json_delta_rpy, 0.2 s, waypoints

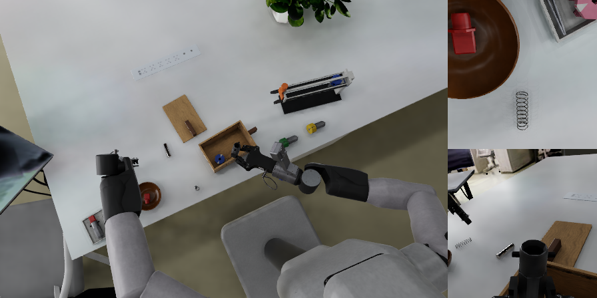R 449 46 155, 74 65 -18, 61 -76 -23, 25. L 593 412 85, 30 2 -95, 34 93 12, 27. Camera 283 172 1120, 20 -9 -98, -41 -91 0

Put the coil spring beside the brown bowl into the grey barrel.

{"right": {"position": {"x": -0.3, "y": 0.2, "z": -0.1}, "rotation": {"roll": -0.1, "pitch": 0.0, "yaw": -0.1}, "grip": 0.17}, "left": {"position": {"x": -2.3, "y": 0.3, "z": -3.4}, "rotation": {"roll": -0.1, "pitch": 0.2, "yaw": -0.1}, "grip": 0.37}}
